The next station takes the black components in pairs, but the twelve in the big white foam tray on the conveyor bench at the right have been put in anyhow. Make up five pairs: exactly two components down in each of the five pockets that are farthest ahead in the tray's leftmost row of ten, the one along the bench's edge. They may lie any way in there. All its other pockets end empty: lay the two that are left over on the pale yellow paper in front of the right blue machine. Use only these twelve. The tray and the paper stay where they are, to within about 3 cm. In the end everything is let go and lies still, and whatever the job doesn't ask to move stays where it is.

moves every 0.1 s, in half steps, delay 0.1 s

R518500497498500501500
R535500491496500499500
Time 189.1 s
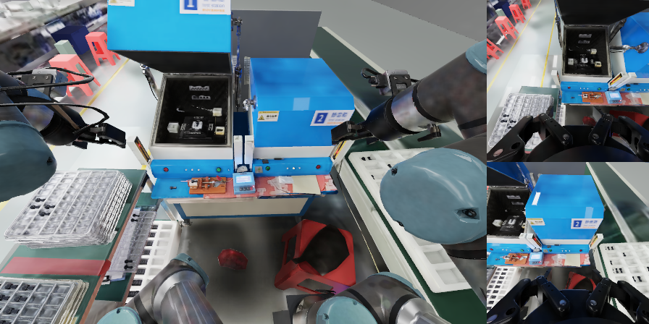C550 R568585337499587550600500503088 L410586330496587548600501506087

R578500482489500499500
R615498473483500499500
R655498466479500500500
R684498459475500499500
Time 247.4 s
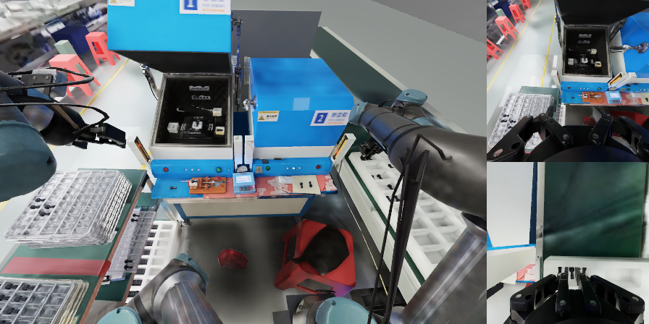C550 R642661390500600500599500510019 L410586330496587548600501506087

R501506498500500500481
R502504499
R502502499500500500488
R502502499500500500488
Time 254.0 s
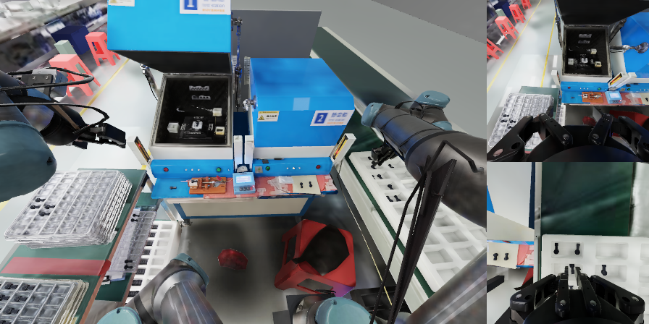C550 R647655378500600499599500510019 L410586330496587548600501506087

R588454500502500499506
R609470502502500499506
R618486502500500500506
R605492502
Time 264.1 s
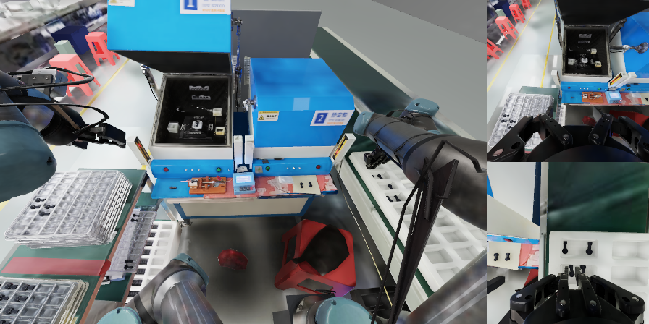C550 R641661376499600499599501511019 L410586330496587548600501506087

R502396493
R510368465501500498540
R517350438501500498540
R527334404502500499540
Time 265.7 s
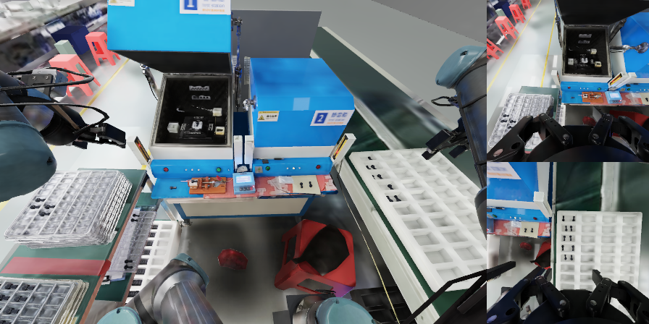C550 R650607342500600499599500510088 L410586330496587548600501506087

R501494496
R501494498
R501496498
R501496498
R501496498
R501496498
R501496498
R501496498
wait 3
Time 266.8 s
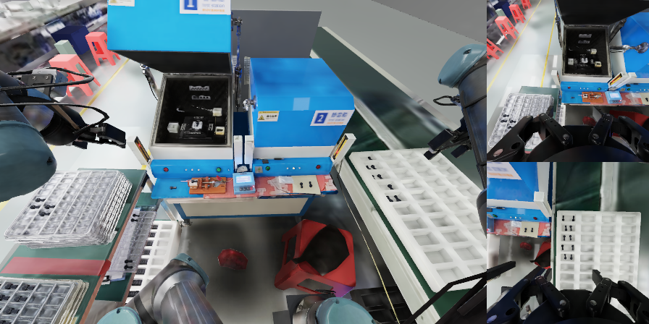C550 R650606342500600500599500510088 L410586330496587548600501506087

hold
hold
hold
hold
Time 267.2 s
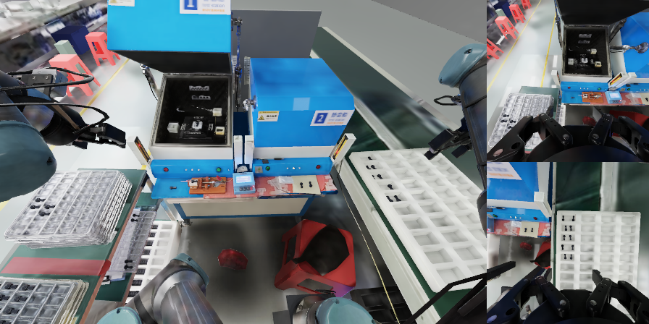C550 R650606342500600500599500510088 L410586330496587548600501506087

hold
hold
hold
hold
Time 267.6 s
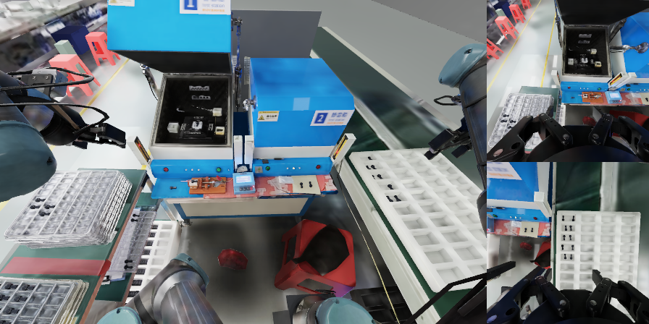C550 R650606342500600500599500510088 L410586330496587548600501506087

hold
hold
hold
hold
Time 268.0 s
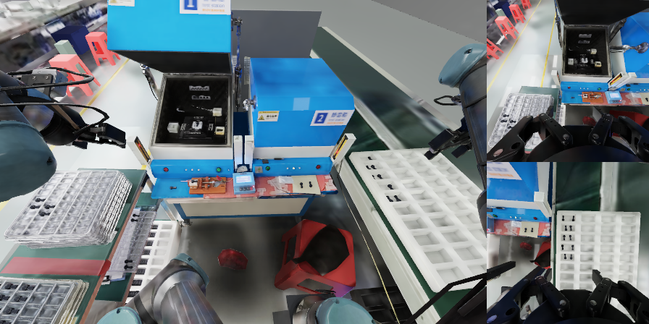C550 R650606342500600500599500510088 L410586330496587548600501506087

done
